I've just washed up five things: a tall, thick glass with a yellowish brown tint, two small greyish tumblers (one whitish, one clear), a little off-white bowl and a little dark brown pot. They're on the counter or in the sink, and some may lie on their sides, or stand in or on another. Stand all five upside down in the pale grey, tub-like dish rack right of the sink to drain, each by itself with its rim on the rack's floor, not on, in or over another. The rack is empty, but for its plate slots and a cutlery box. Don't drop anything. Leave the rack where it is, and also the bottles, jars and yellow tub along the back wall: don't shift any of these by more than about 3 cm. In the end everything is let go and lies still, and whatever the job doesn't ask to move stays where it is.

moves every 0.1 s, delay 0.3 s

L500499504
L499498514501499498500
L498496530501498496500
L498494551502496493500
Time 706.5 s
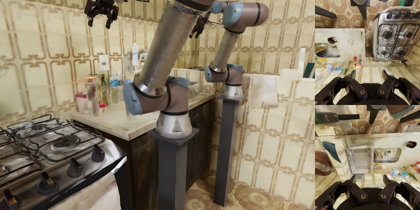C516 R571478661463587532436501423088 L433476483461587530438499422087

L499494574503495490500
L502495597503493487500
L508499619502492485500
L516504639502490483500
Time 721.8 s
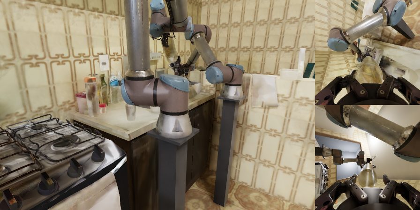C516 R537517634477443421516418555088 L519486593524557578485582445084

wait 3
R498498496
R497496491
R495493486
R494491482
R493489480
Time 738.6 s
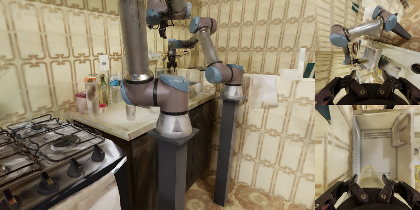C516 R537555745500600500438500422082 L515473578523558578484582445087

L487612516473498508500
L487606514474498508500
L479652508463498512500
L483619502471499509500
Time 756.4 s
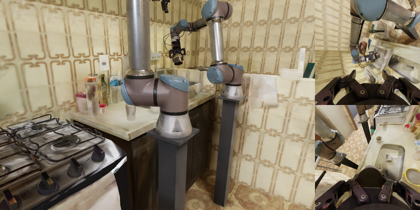C516 R545523672509590458407523529077 L519431604523558578484582444087

R499484559524518502490
R500484549520515502490
R500487539516512502490
R500490528512509502490
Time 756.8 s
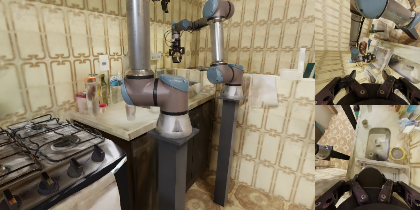C516 R544521690503599483414511550077 L519431604523558578484582444087

R500494517508506501490
R500496510504503501490
R501498505
R501499503
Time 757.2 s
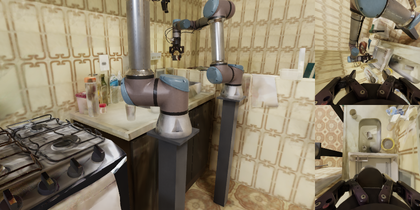C516 R544518700501600497420503560077 L519431604523558578484582444087

hold
hold
hold
hold
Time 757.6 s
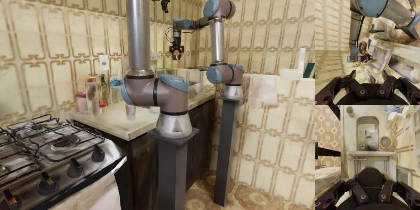C516 R544517702500600500421500562077 L519431604523558578484582444087

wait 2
R497509503
R492531510
R485564519
R480602525
R476635527
R481614520
R483628514
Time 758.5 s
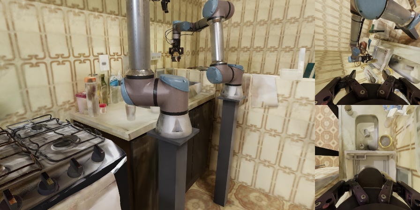C516 R543523705500600500421500562077 L519431604523558578484582444087

R487635506
R491608501
R494610495
R497600490
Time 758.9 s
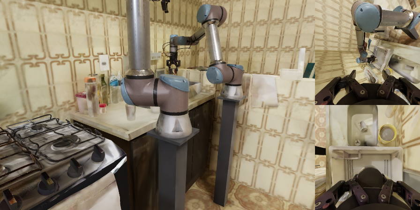C516 R538552711500600500421500562077 L519431604523558578484582444087

R498584489
R499560491
R500537493
R500521495
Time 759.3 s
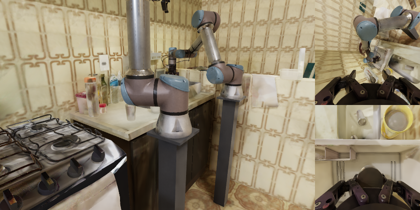C516 R536578711500600500421500562077 L519431604523558578484582444087

R500511496
R500506497
R500504497
R500503498
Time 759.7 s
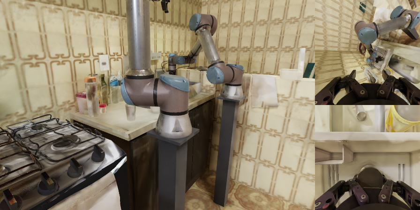C516 R535589710500600500421500562077 L519431604523558578484582444087

R500502498
R500501499
hold
hold
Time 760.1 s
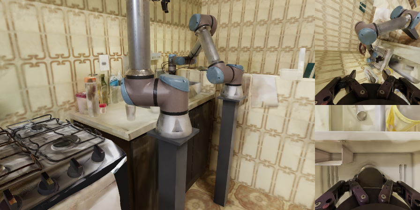C516 R535590709500600500421500562077 L519431604523558578484582444087

R501500501
R501501501
R501502501
R501503501
R500503501
R500504501
R500504500
R500503500
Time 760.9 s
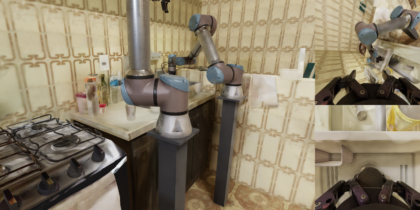C516 R535591709500600500421500562077 L519431604523558578484582444087

R500503500
R501503500
R500504500
R500504500
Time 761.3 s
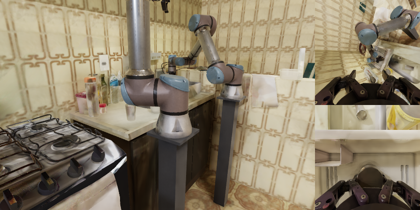C516 R535592709500600500421500562077 L519431604523558578484582444087

R500504501
R500504501
R500504500
R500500500
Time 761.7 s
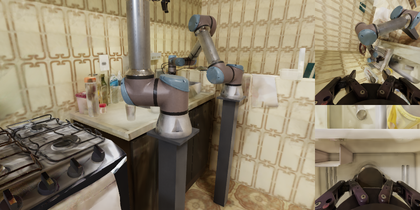C516 R535593709500600500421500562077 L519431604523558578484582444087

hold
R500499500
R500498500
R500497500
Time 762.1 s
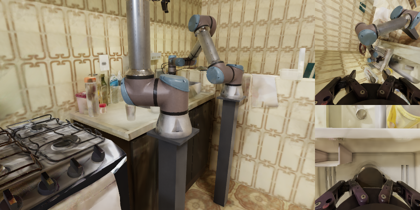C516 R535593709500600500421500562077 L519431604523558578484582444087

R500496500
R500496500
R500497501 L499513504498500500500
R500497501 L498551512493499502500
R499497501 L494608520484499505500
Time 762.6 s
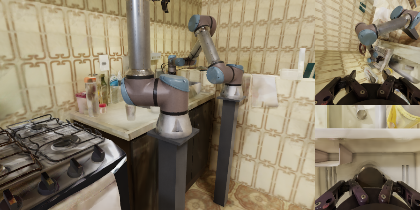C516 R535593709500600500421500562077 L519431604523558578484582444087

R499497501 L494602518485499505500
R500498501 L489654517477499508500
L490623511481499506500
L484673501473499508500
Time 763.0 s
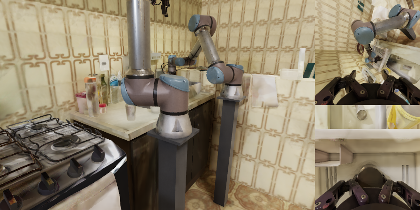C516 R535593709500600500421500562077 L518441607522562575484578440087

L486637497479499506500
L489604495484499505500
L483645479477499507500
L486614481482500506500
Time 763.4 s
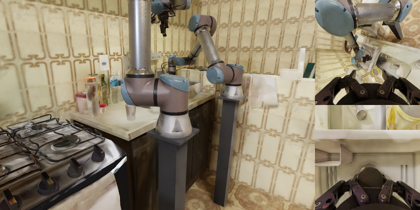C516 R535592709500600500421500562077 L516475610517575563480566427087

L477669457472500508500
L481635462478500506500
L485602468483500505500
L480629445477500506500
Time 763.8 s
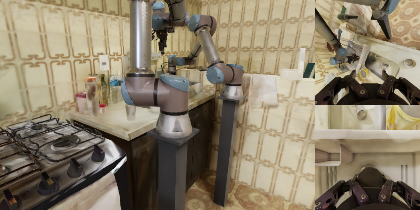C516 R535592709500600500421500562077 L513502608513585552478553418087

L484600455482500505500
L476633427475500507500
L481603440480500505500
L477616421476501506500
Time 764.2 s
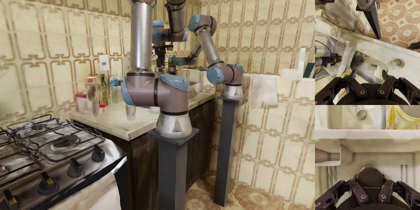C516 R535592709500600500421500562077 L508536597508594534475535410087

L482585438482501504500
L481585431481501505500
L484568440484501504500
L488550455488501503500
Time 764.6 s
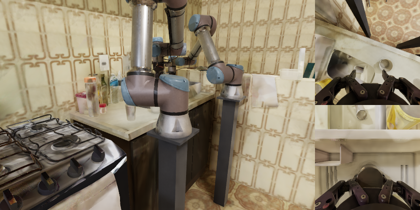C516 R535592709500600500421500562077 L504564582504599516474516405087

L492532470493500502500
L496518483496500501500
L498509491
L499505495
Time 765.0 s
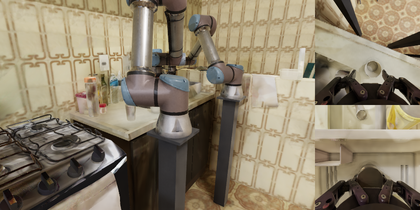C516 R535592709500600500421500562077 L500579569501600503473504404087

L499503497
L499502499
hold
hold
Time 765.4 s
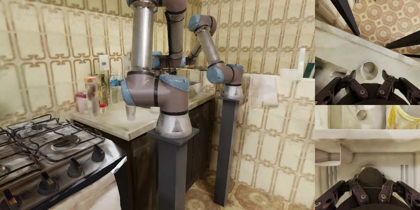C516 R535592709500600500421500562077 L499584565500600500473500404087

hold
hold
hold
R499500500500500500514 L500502501
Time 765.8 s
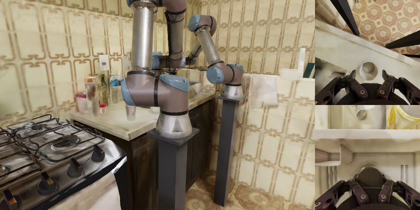C516 R535592709500600500421500562077 L499584564500600500473500404087

R499500500500500500511 L499506501
R500500500500500500511 L498512501
R499500500500500500511 L497516501
R500497500500500500511 L496520500
R500495500 L496522500
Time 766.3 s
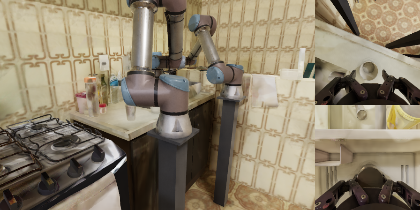C516 R535592709500600500421500562077 L499585565500600500473500404087

R500492500 L497523500
R500490501 L498524499
R500488501 L499521499
R500488501 L500519499
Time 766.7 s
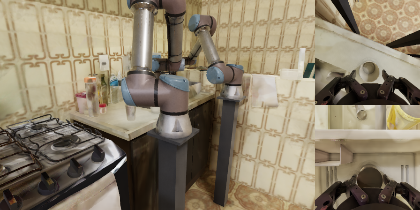C516 R535592709500600500421500562088 L498588565500600500473500404087

R500487501 L500514499
R500487501 L500510499
R500487501 L500506499500500500460
R500487500 L500504499500500500460
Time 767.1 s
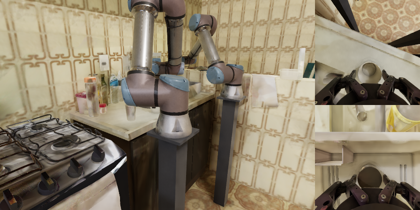C516 R535590709500600500421500562088 L498594565500600500473500404087

R500487500 L500502499500500500460
R500487500
R500487500 L500501499500500500460
R500488501 L500501499500500500460
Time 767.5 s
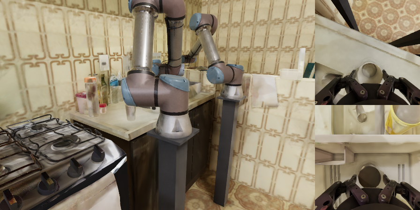C516 R535587709500600500421500562088 L498596565500600500473500404082

R500486500 L500495499500500500460
R500484500499500501500 L500489499
R499476495494499504500 L502475501501500499490
R499469491489499506500 L503462504503500499490
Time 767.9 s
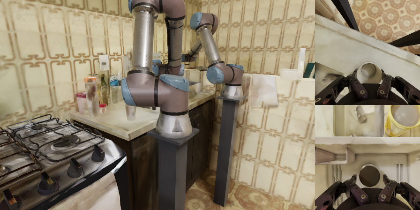C516 R535585709500600500421500562088 L498596565500600501473501404077

R499463483483498510500 L506452512507500498490
R499459477478497512500 L509447518510500497490
R498458470474497514500 L512445524513500496490
R498458466472497515500 L515445528514500496490
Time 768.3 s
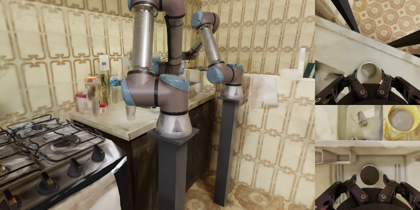C516 R535580708498600495421501561088 L498591565500600501473501404077

R498458463470497516500 L517446531515500495490
R498458462470497516500 L518447533516500495490
R498459461470497517500 L518448534516500495490
R497459460470497517500 L519448535516500495490
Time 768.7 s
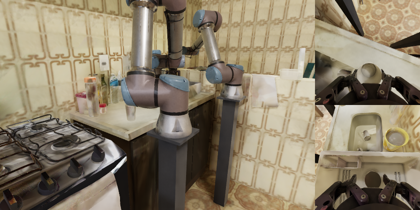C516 R535571701488596475419505559088 L500579570503599510473511404077

R497460460470497517500 L519449535516500496490
R497460459470497516500 L519449536516500496490
R498462459469497516500 L519450536515500496490
R498462459469497516500 L519450536515501495490
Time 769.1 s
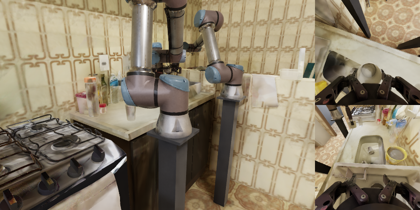C516 R534561691477584451417509554088 L504567578507597523474524406077

R498462459469497516500 L519450536515501495490
R498462459469497516500 L520451536515501495490
R498463460469497516500 L520451536515500495490
R498463460469497516500 L520451536516500495490
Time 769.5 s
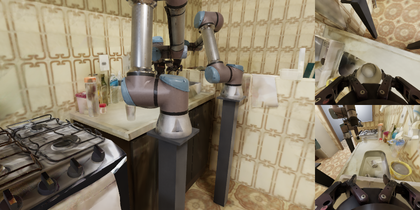C516 R534552681469565431414511549088 L508556587510593535475536410077

R498463460470498516500 L520451537516500496490
R498463460470498516500 L520451537516500496490
R498463460470498516500 L520451537515500496490
R499463460469497516500 L519451536515500496490
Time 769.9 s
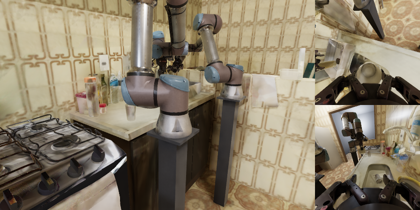C516 R533543671464540416411512544088 L513545595514588546476548416077

R498464459469497516500 L519452536515500495490
R498464459469497516500 L519454536515500495490
R498464460469497516500 L519454536515500495490
R499464460469497516500 L520454536515500495490
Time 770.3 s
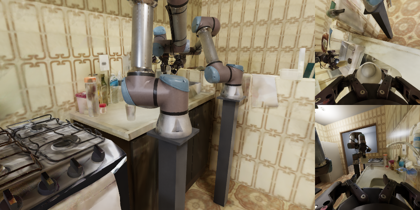C516 R533535661463513408408510539088 L517534604516581557478559422077

R499464460469497516500 L520454536515500496490
R499465460469497516500 L520454536515500496490
R499466461470497516500 L519455535514500496490
R499467462471498515500 L519456534514500496490
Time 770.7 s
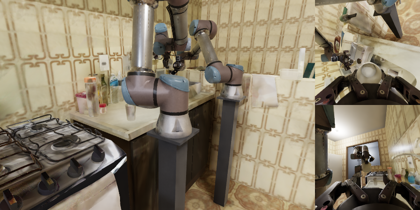C516 R533526651466484407406507533088 L522523613519572566481569430077

R500472468475498512500 L516463529512500496490
R500477474480499510500 L513469524510500497490
R500485483486499507500 L509479516506500498490
R500491490492499504500 L506486510504500499490
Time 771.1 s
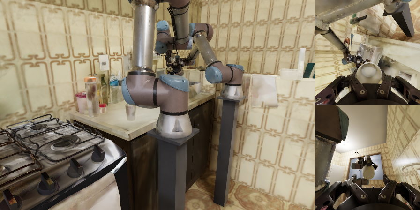C516 R532519642472460413405503530088 L526514620521564574483577438077

R500495495495500502500 L503492505
R500498498 L502495503
L501497501
L501498501
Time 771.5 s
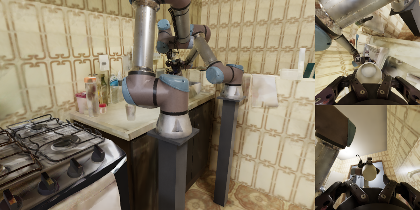C516 R532514636476444420404500528088 L529507626523558578485581444077

L501498500
hold
hold
hold
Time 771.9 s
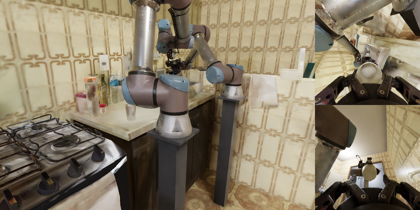C516 R532513636477443421404500529088 L529506626523557579485582445077

hold
R499497496501499501500
R497494492
R494488483501497502500
R492483476501496503500
R491479471501496503500
R491478469501497502500
R492479471
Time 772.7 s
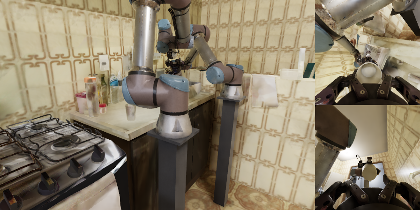C516 R532512634478443421404499528088 L529506626523557579485582445077

R493481474
R495485480
R496489485
R497493490500500500460
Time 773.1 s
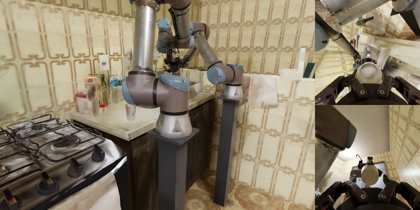C516 R530508627481443420403497525088 L529506626523557579485582445077

R498495494500500500460
R499497497500500500460
R500498498
R500498499501500500460
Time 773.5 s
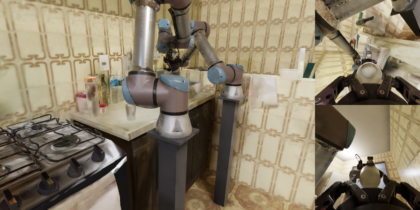C516 R528505623481443420403497525088 L529506626523557579485582445077

R500499499501500501460
R500499499501500501460
R500499499501500501460
hold
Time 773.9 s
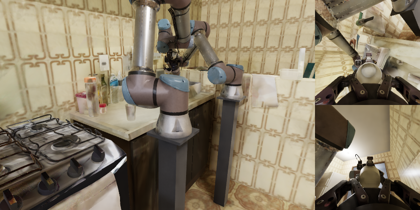C516 R528504623481443420403497525068 L529506626523557579485582445077

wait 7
L500501501500500500514
L500501501500500500511
L500501501500500500511
L500501501500500500511
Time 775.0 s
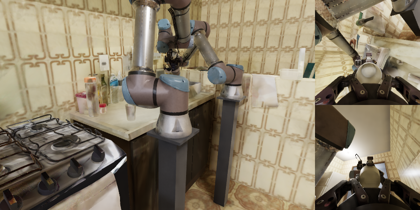C516 R528504623481443420403497525068 L529506626523557579485582445077

L500501501500500500510
hold
hold
hold
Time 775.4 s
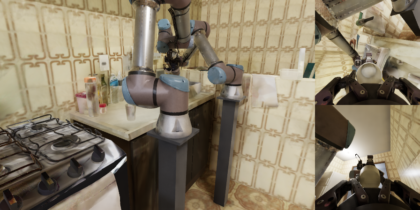C516 R528504623481443420403497525068 L529506626523557579485582445087

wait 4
L498495494
L496491488
L492478474
L489466461
L488463458
L488462458
L491472469
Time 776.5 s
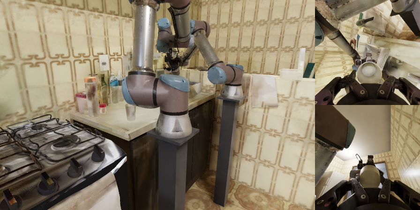C516 R528504623482443420403496525068 L529505625523557579485582445087

L494482479
L497490488
L498496493
L499498496
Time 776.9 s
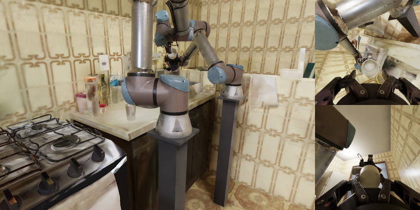C516 R528504623482443420403496525068 L526495615523557579485582445087

L500500498
L500500498
hold
hold
